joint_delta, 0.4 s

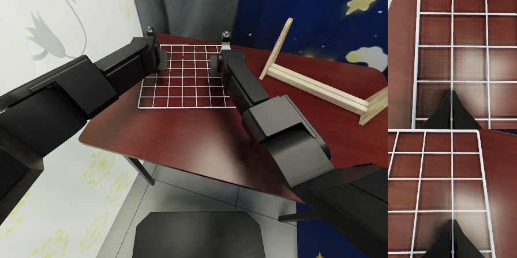R joints -41 -3 23 -53 -12 -20 52, 760 -86 15, 65 1 -76, 1 -100 0, 2. L joints 55 -16 -62 55 57 34 -53, 756 163 19, 49 2 -87, 2 -100 -1, 2. Torso joints 100. Base. Camera 219 24 476, 51 -1 -86, -1 -100 0

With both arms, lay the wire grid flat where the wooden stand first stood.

R500503500497500501506515 L500500503501505499491515 B500500500
